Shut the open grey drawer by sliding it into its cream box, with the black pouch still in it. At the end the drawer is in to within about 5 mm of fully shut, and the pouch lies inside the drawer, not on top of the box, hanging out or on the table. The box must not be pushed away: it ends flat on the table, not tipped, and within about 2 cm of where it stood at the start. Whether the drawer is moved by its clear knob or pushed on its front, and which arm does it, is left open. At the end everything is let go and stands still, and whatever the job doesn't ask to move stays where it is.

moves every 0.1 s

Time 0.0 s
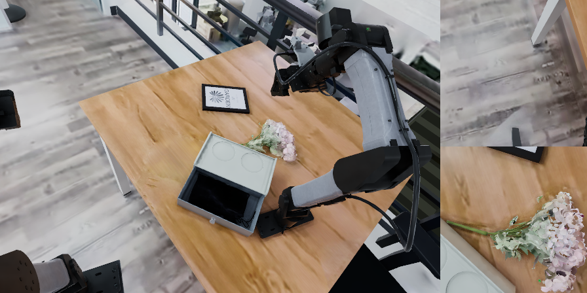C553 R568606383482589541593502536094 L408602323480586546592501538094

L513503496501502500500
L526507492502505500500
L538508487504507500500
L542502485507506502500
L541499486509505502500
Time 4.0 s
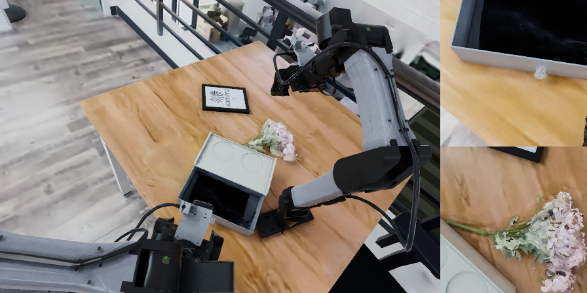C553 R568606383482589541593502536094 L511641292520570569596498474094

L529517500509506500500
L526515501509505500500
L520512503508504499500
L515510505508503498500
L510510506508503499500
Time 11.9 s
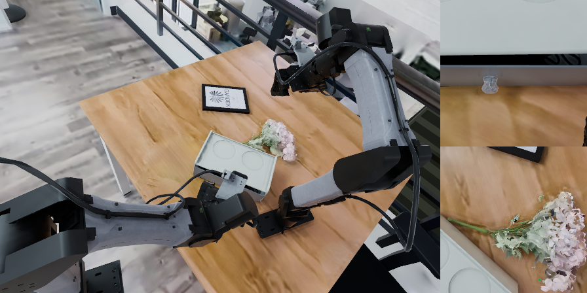C553 R568606383482589541593502536094 L535653321534562571592497460094

L477477486500494507500
L480487492501495506500
L482497495501495505500
L484500496501496505500
L487499496501496503500
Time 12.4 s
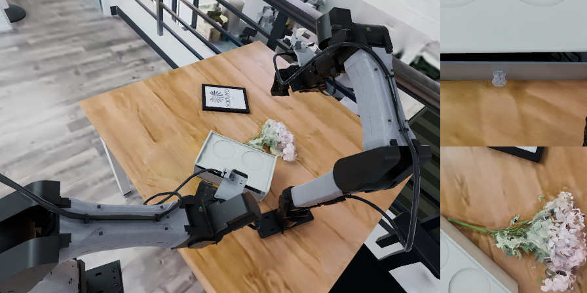C553 R568606383482589541593502536094 L533649319531563571592499461094

L488498497501496503500
L490497497501497502500
L492497499
L495498499
L498501500
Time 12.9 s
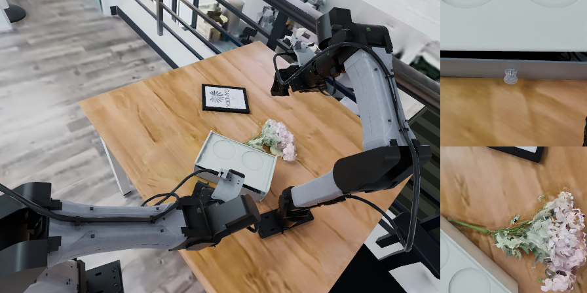C553 R568606383482589541593502536094 L530647319527563573593501464094

L499503499
L500503499
L500503499
L500503499
L500503500
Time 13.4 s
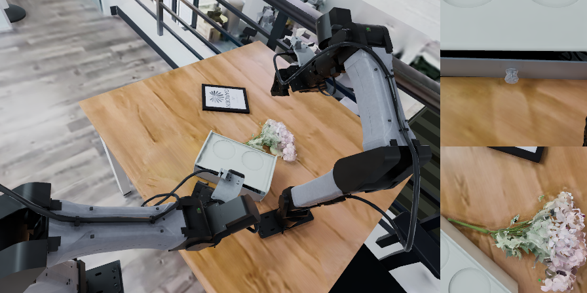C553 R568606383482589541593502536094 L530647319527563573594501465094

L500503500
L500503500
L500503499
L500503499
L500503500
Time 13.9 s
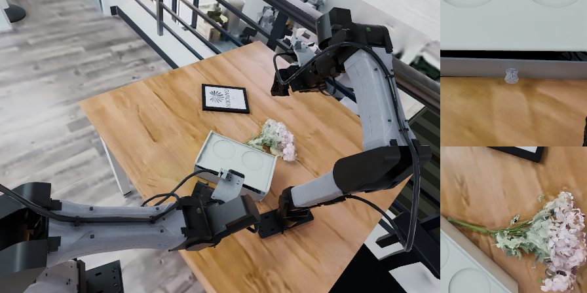C553 R568606383482589541593502536094 L530647319527563573594501465094

L500503500
L500502500
L500502500
hold
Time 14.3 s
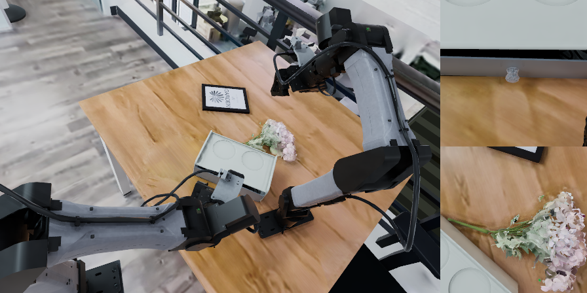C553 R568606383482589541593502536094 L529648319527563573594501465094

done
